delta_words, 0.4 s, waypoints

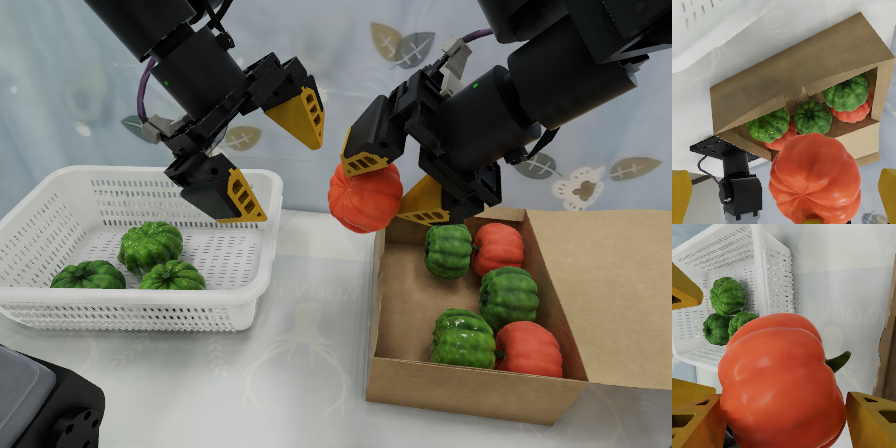R 47 206 287, -59 75 29, 77 63 -4, 57. L -43 208 304, 58 82 -7, 44 -24 86, 93. Camera 405, 2 66 75, 100 -3 0

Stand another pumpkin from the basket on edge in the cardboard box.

R right 34 down 12 near 1 tipnear 4 tipright 14 close 11 L left 51 down 25 near 9 tipaway 6 cw 20 tipleft 12 open 1
